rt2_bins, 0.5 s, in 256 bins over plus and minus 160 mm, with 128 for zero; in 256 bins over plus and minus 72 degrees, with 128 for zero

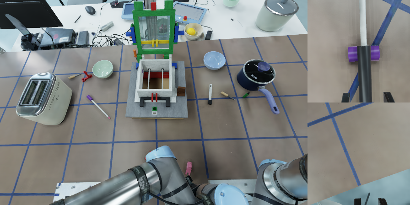R -64 -761 340, -3 -1 -100, -32 -95 2, 20. L 80 -137 85, -8 15 -99, 88 47 0, 37. Camera 182 -28 795, 41 4 -91, -2 -100 -6

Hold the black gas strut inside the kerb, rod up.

0 128 128 128 128 128 128 198 125 135 99 128 128 128 149
